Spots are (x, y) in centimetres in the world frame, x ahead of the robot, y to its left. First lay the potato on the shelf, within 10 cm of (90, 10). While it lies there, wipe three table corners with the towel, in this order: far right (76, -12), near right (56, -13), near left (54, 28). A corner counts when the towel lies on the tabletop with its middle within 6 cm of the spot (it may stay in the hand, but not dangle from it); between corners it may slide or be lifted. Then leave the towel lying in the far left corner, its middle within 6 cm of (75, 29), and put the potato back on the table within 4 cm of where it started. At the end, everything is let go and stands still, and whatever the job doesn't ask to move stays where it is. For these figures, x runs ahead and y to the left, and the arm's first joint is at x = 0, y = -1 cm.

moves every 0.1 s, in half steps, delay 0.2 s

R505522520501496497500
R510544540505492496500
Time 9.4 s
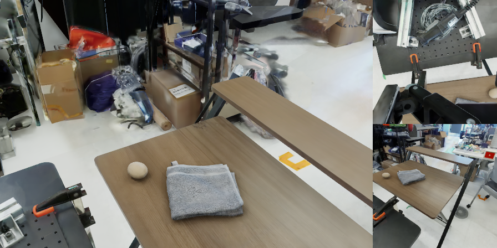C534 R441545346486599491461503592088e349474288

R514564558506488493500
R508556549505490496500
R507558552507490497500
R511560557509490496500
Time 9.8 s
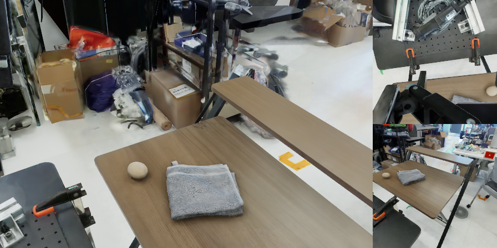C534 R442551350489599492458503591088e351473289

R513566565510488493500
R508552549506490495500
R507554552506488495500
R511558557507488497500
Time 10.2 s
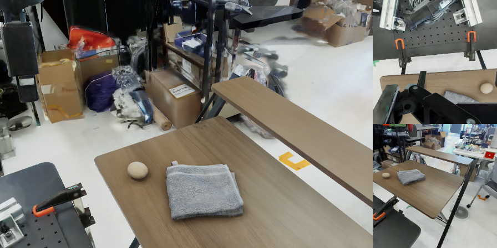C534 R444560358492600494454502589088e355470290

R513566565509486496500
R509554551507490497500
R510556553507488497500
R510558557509488496500
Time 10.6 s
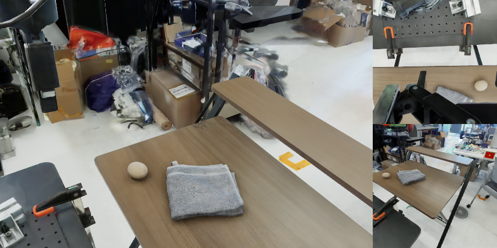C534 R446568365496600496449501586088e360468293

R511566566508486494500
R506552550507488497500
R508556554507488497500
R511560557507488497500
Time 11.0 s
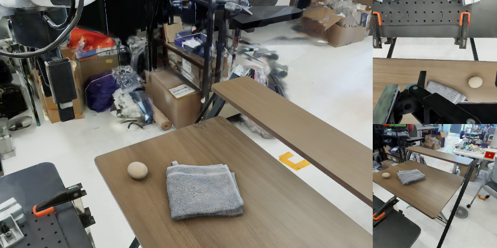C534 R448577373499600499445500583088e367465298

R513568565509486496500
R509554551507490497500
R510558553507488497500
R512560558507488497500
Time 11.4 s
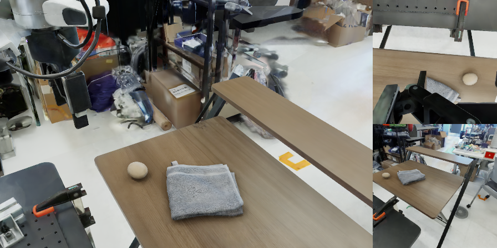C534 R450585380502600502440500580088e374463304

R514566566508486494500
R510554553505488497500
R513556556505488496500
R519558559506486495500
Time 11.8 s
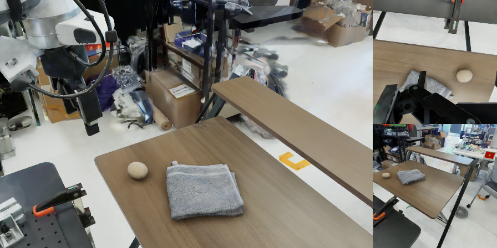C534 R451594388505600506436498577088e382463311

R524564568507484492500
R519552555504488494500
R518558558505488496500
R521560563504488494500
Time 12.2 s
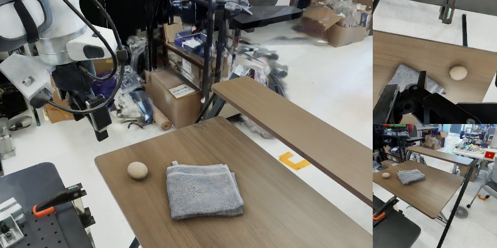C534 R452602395507599510432498573088e391463319

R523568571506488493500
R517554558505492496500
R518558560506492495500
R519562564506492495500
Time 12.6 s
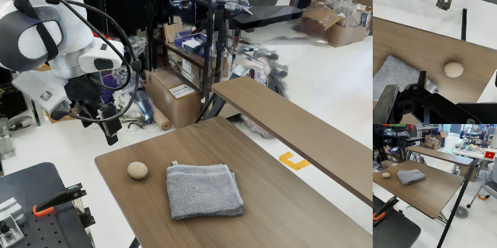C534 R454611402510599512427499568088e401466327

R522568569507490492500
R519556555506494495500
R522560556506492495500
R525562561506492493500
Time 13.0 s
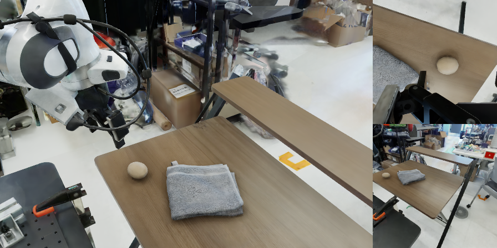C534 R456619410511598516423499564088e410471335

R526564565507490492500
R522556556506492493500
R520552550504494494500
R521544545504494494500
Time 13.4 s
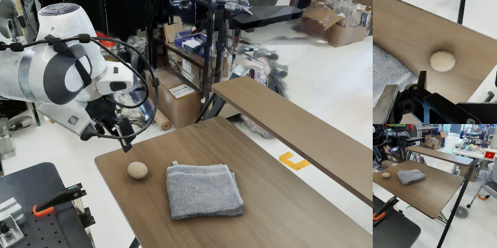C534 R457628418513597519420499560088e416478344

R520538542504494494500
R520532537504496494500
R517526532504496494500
R515522526503498496500
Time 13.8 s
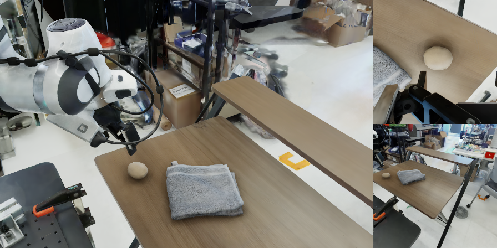C534 R459634423514597522418499557088e419483352

R513518523503498496500
R514516520
R514514520503498496500
R514514520
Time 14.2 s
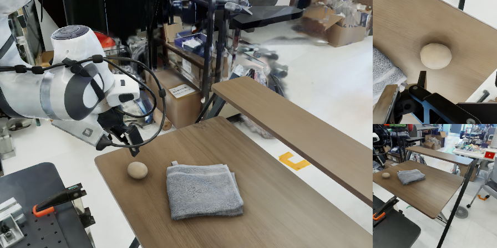C534 R460638426515596523417499556088e420487356

R512510516
R510506513
R509502509
R508500507
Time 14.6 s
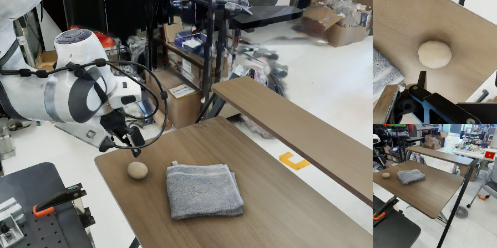C534 R460640428515596523417499555088e421489357

R506498504
R504498503
hold
hold
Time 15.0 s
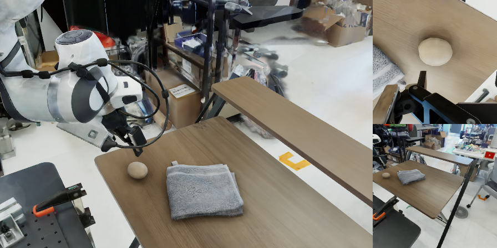C534 R461640429516596524416500555088e421490358

hold
hold
R510514475
R522526452
R520526449
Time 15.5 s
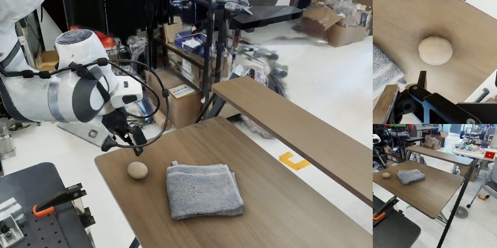C534 R462640429516596524416500555088e421490358

R517540461
R512544479
R510546493
R510546502
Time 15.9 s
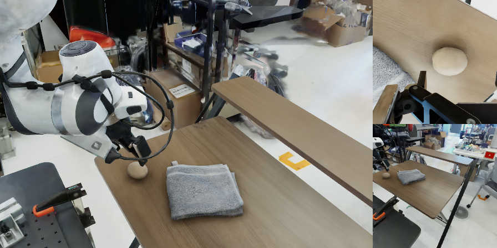C534 R465644424517596523417501556088e423492359

R511534504
R512528506
R512522506
R512520506
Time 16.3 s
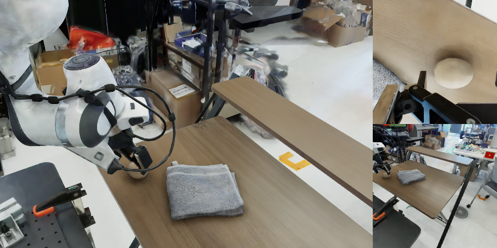C534 R465650423516596523417500556088e425497362

R509520505
R509518505
R508518503
R509518505
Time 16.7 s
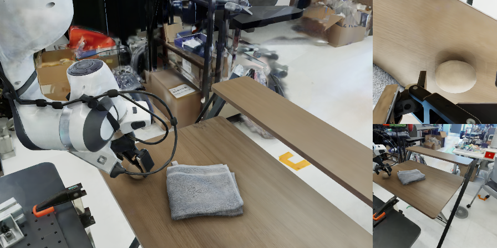C534 R466653424516596524417500556088e426499363

R508512503
R505508502
R504504500
R504500500
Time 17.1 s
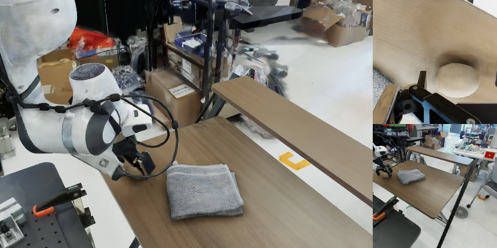C534 R466656425516596524417500556088e427501364

R504500500
R504500500
R504500498501496497460
R504500498501498497460
R501500497500500500460
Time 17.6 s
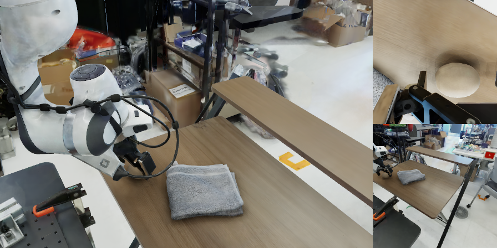C534 R466656425516596524417500555086e427502365

R498500496500500500460
R497500499500500500460
R496500500500500500460
R496500500500500500460
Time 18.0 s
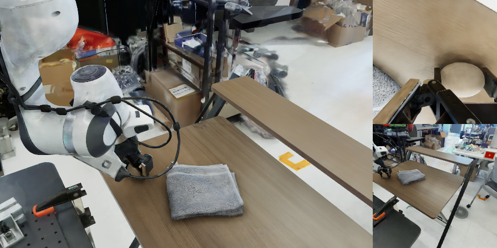C534 R467656425516596524416501555050e427502365

R496500500500500500460
R496498497500500500460
hold
hold
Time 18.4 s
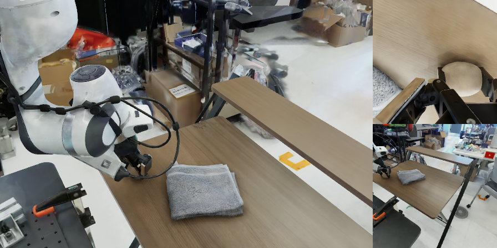C534 R467656425516596524416501554046e427502365

hold
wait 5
R508452503
R515404504
R541370507500504500490
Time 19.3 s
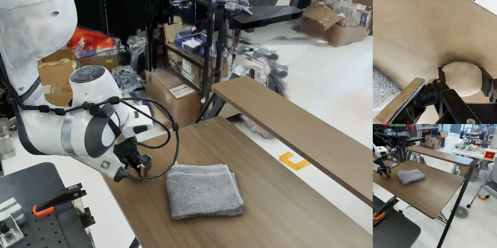C534 R467656425517596525416501554046e427501364

R563352506500508500490
R577372503500510500490
R581402499500510500490
R580430502500510500490
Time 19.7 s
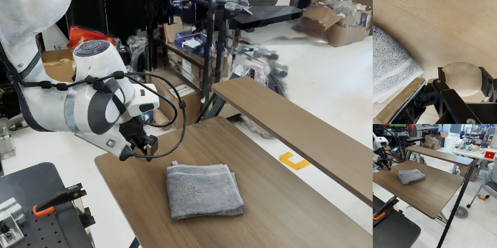C534 R473641428519595526418501557046e426493357

R560460505500506500490
R563470512500506500490
R572474517500508500490
R585470521500510500490
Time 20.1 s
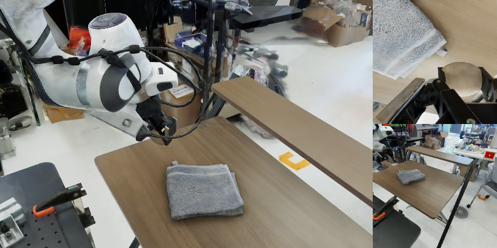C534 R485629428522594526421501561046e428488349

R576478519501508502490
R578480520503508501490
R584484522503508501490
R593484524503508501490
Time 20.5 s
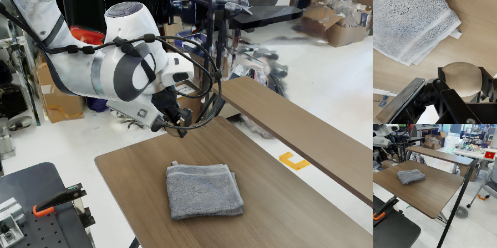C534 R495624429524593526423502564046e430488348

R579488522503506501490
R583488525503508501490
R587486525503508501490
R595482528503510501490
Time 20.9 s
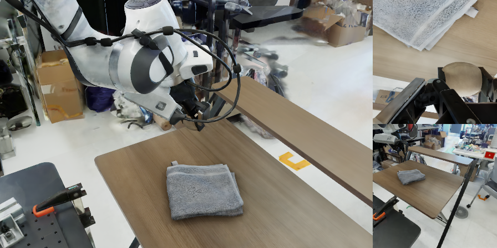C534 R506620431527593526426502567046e433490347

R580488524503508501490
R584488522503508501490
R588488522503508501490
R598484524503510501490
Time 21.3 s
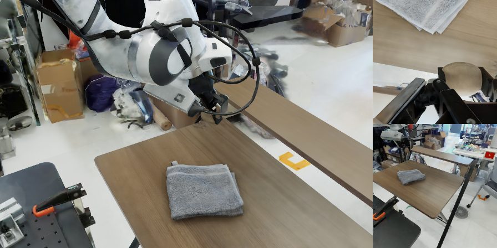C534 R517617433529592526429503570046e436492347

R584488522504508503490
R588492522504508503490
R593494522504508503490
R604492524504510500490
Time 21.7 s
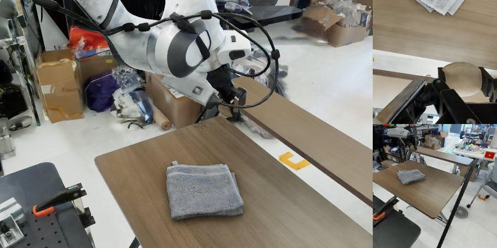C534 R528613435532591526432503573046e439496347

R587496521504508500490
R592502521504508500490
R596508521503508501490
R610510521504510500490
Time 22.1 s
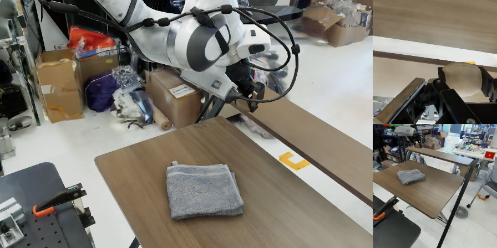C534 R539611437534590526435502576046e442502349

R594512517503508501490
R589528515503508501490
R581542512503508501490
R577546512503506501490
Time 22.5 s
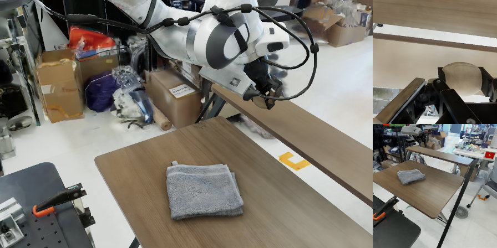C534 R550610440536590526438502578046e446510351

R573546510503506501490
R567540506503506501490
R555530503
R544526499
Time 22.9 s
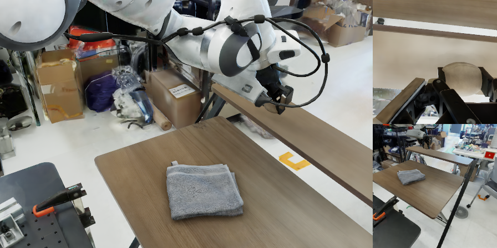C534 R557615442537589526439502580046e449520353

R534526497
R527526496
R522526496
R521524497
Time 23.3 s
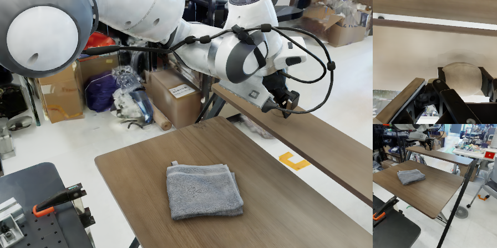C534 R561619443537589526440502580046e451527354

R518522496
R518522496
R515518495
R514514493
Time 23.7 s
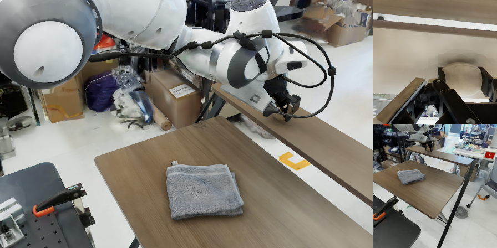C534 R562621443538589526440502580046e451531354

R513510494
R512508492
R512506492
R512508492
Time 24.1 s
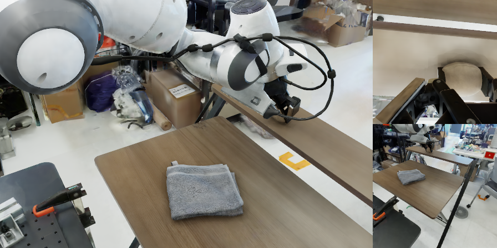C534 R563622444538589526440501580046e452532355

R512506492
R510506493
R506504495
R503502496
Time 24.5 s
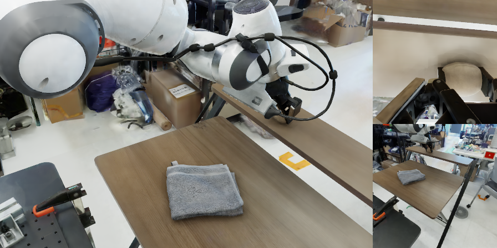C534 R564623443537589526441501581046e452534355

hold
hold
hold
hold
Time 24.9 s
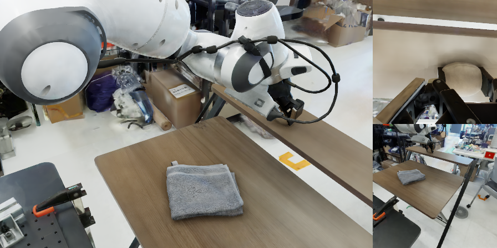C534 R565623442537589526441500581046e452535354

hold
R499498498500500500529
R499500498500500500529
R499500498500500500529
R499498498500500500521
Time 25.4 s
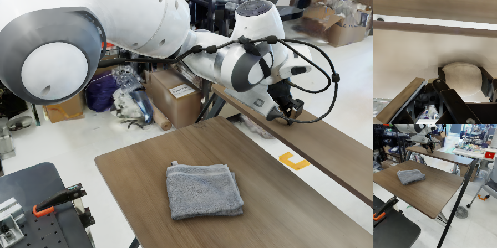C534 R565623443537589526441500581050e452535354

R499500498500500500511
hold
hold
hold
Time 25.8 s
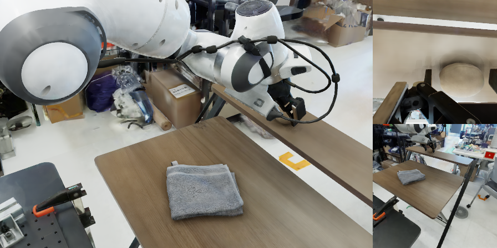C534 R565623443537589526441500581075e452535354

hold
hold
hold
hold
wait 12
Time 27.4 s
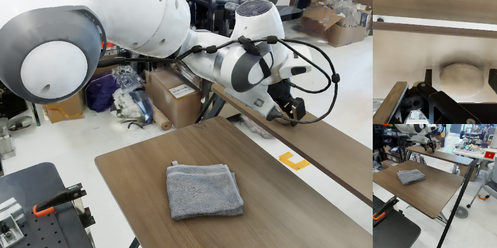C534 R564623442536589526441500581075e452534354

R478462486
R457426470
R433424452495502504500
R414436435493504508500
R401456427490506511500
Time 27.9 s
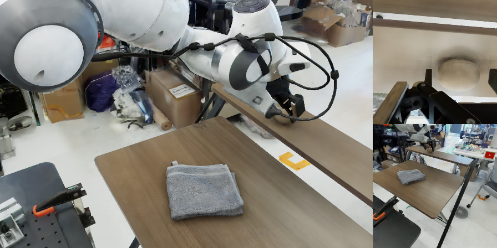C534 R563619442537588528440500580075e452528353

R422478438494508510500
R423498437494508510460
R425510436494510510460
R422518433492510511460
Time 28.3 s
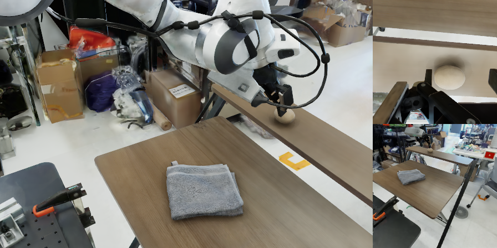C534 R552612435533591525440500580073e448510349

R442512448494510507460
R444514447494510505460
R443518445494512505460
R437524441493512508469
